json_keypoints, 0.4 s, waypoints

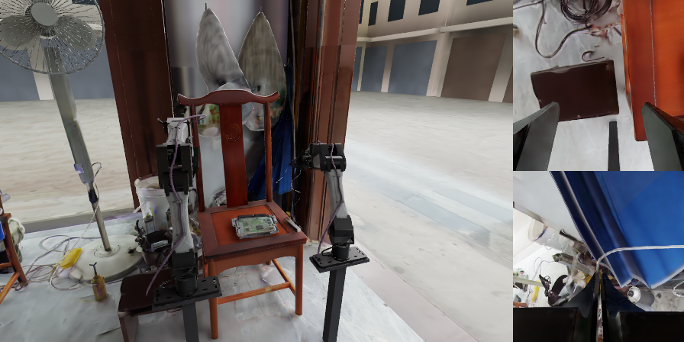R 643 -365 597, 97 21 -15, 5 -73 -68, 1. L 381 246 697, 58 -4 -81, -16 -99 -6, 76. Camera -738 280 1094, 90 -28 -34, -30 -95 0
{"right": {"points": [526.7, -390.1, 615.0, 642.1, -357.2, 604.1, 643.2, -372.7, 589.6]}, "left": {"points": [311.0, 251.3, 794.3, 373.4, 199.2, 693.9, 388.3, 293.5, 699.8]}}

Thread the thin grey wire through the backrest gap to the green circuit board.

{"right": {"points": [563.7, -359.0, 604.8, 668.7, -300.6, 596.0, 672.5, -313.1, 580.9]}, "left": {"points": [354.2, 197.9, 763.8, 427.3, 145.9, 671.9, 443.7, 235.3, 679.6]}}
